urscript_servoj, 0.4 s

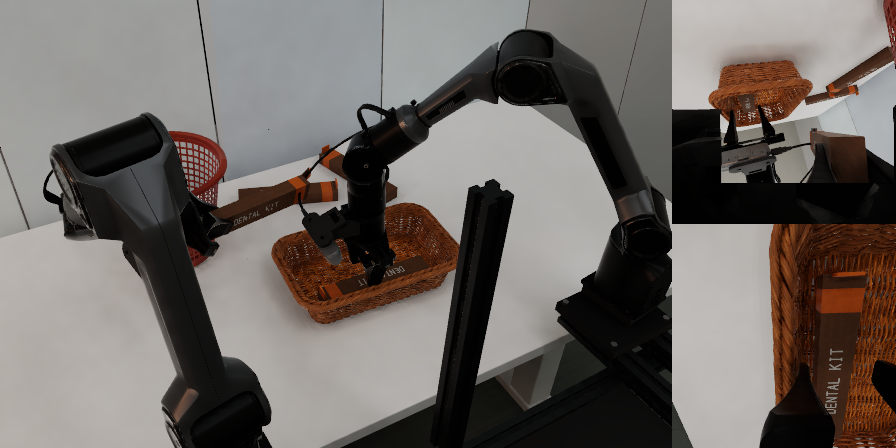R joints 41 128 -76 -1 48 -37, 258 -27 67, -1 -2 -100, 100 -9 -1, 55. L joints 1 108 -53 -71 59 -38, 354 173 176, 25 -79 -56, 97 18 18, 24. Camera -431 415 829, 67 -38 -63, -49 -87 0
servoj([0.7114, 2.2273, -1.3241, -0.0131, 0.8408, -0.6451]) # right
rq_move(115) # right
servoj([0.0143, 1.8862, -0.9218, -1.2346, 1.0217, -0.6671]) # left
rq_move(194) # left

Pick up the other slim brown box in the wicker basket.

servoj([0.7035, 2.2776, -1.2914, -0.0178, 0.7441, -0.6514]) # right
rq_move(114) # right
rq_move(203) # left
